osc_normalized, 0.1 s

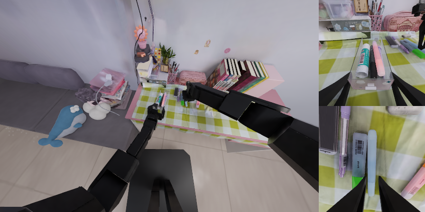R 604 -184 26, 11 0 -99, 2 -100 0, 23. L 543 30 36, 92 -30 -25, -31 -95 0, 71. Base. Camera 216 25 598, 51 0 -86, 1 -100 0

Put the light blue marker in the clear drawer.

[-0.002, 0.001, -0.018, 0.000, 0.000, 0.000, 0.54, 0.000, 0.000, 0.000, 0.000, 0.000, 0.000, -0.20, 0.000, 0.000, 0.000]
